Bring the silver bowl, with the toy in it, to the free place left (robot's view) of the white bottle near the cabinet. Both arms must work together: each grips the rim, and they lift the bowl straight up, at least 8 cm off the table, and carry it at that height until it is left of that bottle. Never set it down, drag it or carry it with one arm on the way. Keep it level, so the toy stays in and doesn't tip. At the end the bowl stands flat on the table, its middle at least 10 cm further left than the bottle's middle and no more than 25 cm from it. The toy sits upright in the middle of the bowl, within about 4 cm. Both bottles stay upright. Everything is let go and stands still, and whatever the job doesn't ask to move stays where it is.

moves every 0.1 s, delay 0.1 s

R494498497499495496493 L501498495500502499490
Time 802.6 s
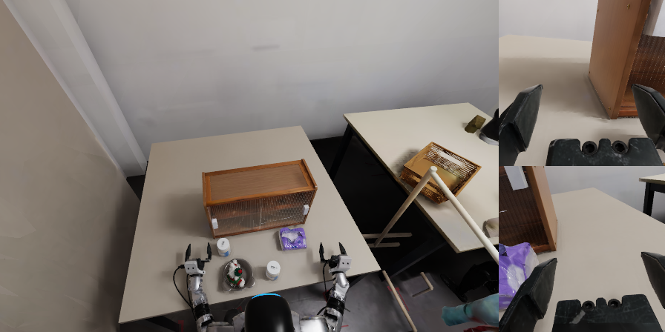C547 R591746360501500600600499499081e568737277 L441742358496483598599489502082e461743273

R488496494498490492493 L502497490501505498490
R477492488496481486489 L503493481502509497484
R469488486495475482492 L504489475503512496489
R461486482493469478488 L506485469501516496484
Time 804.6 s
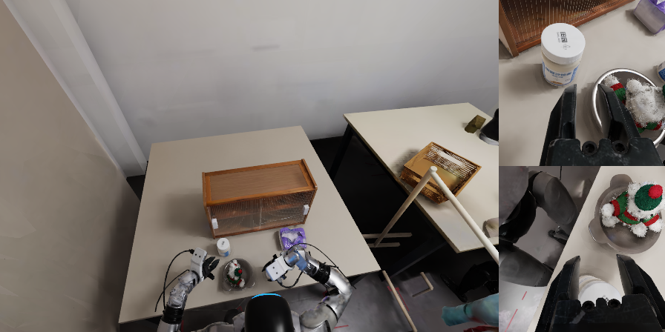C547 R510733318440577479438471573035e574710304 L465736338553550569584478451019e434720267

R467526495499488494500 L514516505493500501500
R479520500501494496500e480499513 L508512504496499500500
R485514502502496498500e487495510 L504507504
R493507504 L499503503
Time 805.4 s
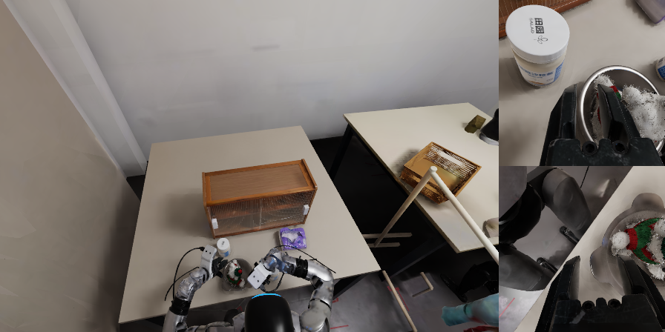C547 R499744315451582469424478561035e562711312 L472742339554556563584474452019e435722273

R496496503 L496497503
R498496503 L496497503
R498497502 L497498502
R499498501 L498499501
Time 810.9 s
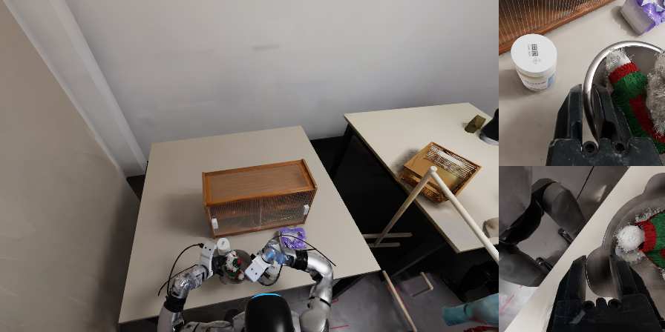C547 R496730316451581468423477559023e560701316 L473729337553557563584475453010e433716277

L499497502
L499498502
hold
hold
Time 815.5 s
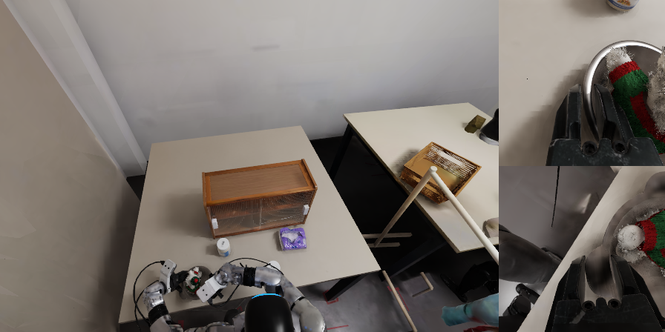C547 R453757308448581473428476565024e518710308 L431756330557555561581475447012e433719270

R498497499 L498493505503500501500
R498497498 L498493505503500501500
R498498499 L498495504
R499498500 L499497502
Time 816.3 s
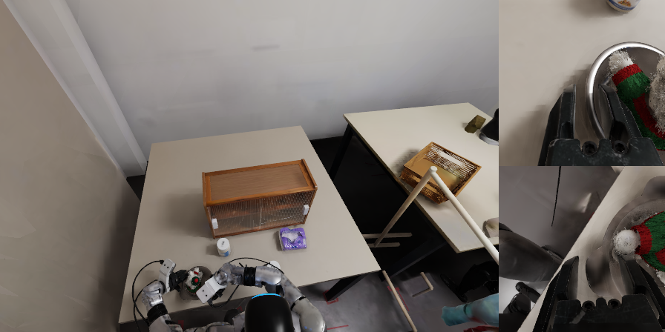C547 R453755307449582474428475564037e519709309 L430754330556556561581475447021e433717271

R505470493 L495471505
R505470491 L495472505
R504477493 L496479503
R503483495 L497487501
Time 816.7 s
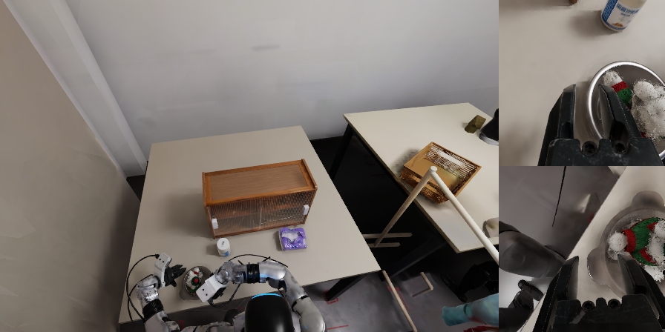C547 R455746306449582474428475564037e521705312 L428744332557556561581476446021e431712272

R502491497 L499495499
R501495499
R500497500
R500498501
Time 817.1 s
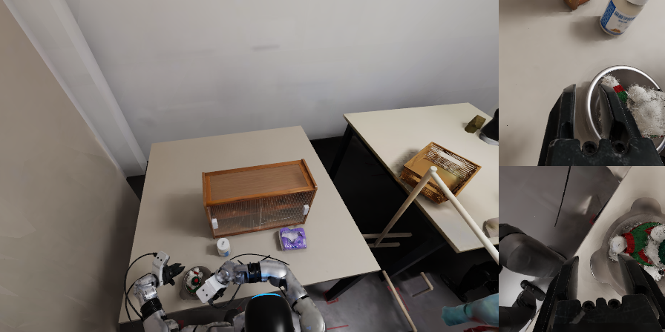C547 R455743305449582474427476564037e522703313 L427741333557556561581476447021e431711272

R500498501
R500498501
hold
hold
hold
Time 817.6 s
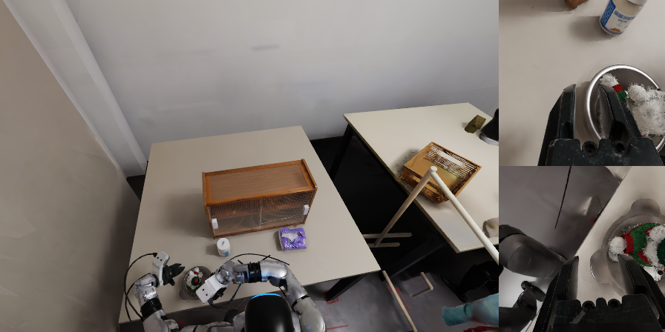C547 R455742304449581473428476565037e522703313 L427741332557556560581475447021e431711272

hold
hold
hold
hold
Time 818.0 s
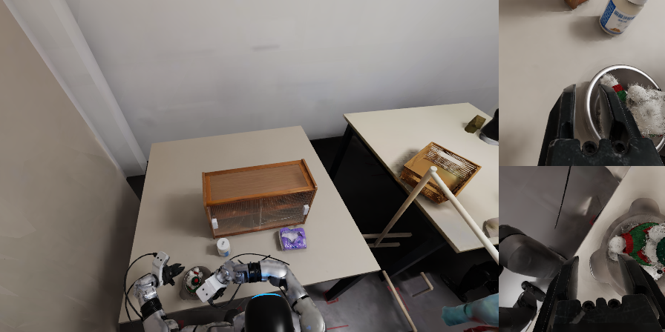C547 R455742305449581473428476565037e522703313 L427741332557556560581475447021e431711272

hold
hold
hold
hold
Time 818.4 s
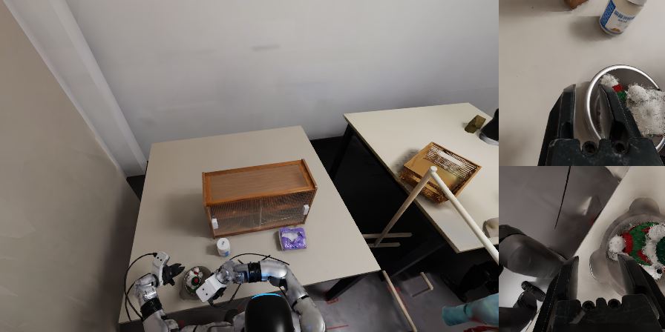C547 R455742305449581473428476565037e522703313 L427741332557556560581475447021e431711272

hold
hold
hold
hold
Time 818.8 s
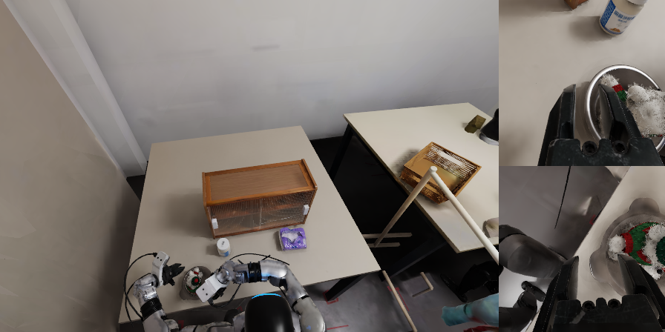C547 R455742305449581473428476565037e522703313 L427741332557556560581475447021e431711272

done
